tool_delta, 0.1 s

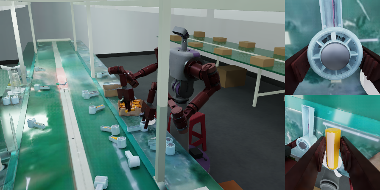R -104 728 1687, 15 97 -17, -56 23 80, 21. L 14 817 1614, -21 97 -7, -30 0 95, 57. Camera 857, 0 34 94, 100 0 0

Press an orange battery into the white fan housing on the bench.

R513477524499497501479 L500500500500500500460
